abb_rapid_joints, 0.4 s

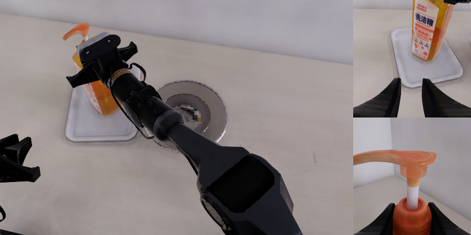R joints 59 136 -108 2 -18 0, 441 235 229, 64 76 -11, 77 -64 -2, 34. L joints 7 22 -14 -11 27 12, 194 291 210, 86 -3 -51, -3 -100 1, 24. Camera 18 -56 730, 49 10 -87, 20 -98 0
T_ROB_R: MoveAbsJ [59.2,135.7,-107.5,2.2,-18.4,-0.4], vmax, fine, tool0;
T_ROB_R: g_MoveTo 34.3;
T_ROB_L: MoveAbsJ [7.3,22.1,-13.9,-10.5,27.3,12.3], vmax, fine, tool0;
T_ROB_L: g_MoveTo 24.0;

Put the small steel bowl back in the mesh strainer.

T_ROB_R: MoveAbsJ [59.3,136.1,-107.1,1.4,-19.1,-0.7], vmax, fine, tool0;
T_ROB_R: g_MoveTo 0.0;
T_ROB_L: MoveAbsJ [9.0,21.2,-12.9,-12.6,26.6,14.8], vmax, fine, tool0;
T_ROB_L: g_MoveTo 24.6;
